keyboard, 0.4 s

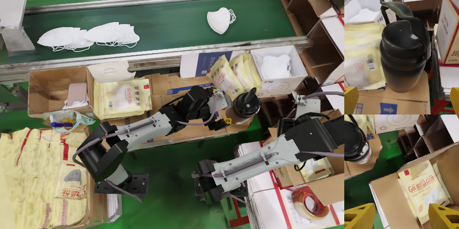R 367 634 241, 30 79 53, 95 -23 -20, 52. L 190 767 370, 85 43 31, 29 12 -95, 93. Camera 967, 0 91 41, 100 0 0

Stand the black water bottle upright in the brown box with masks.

L> d14 f5 w4 e1
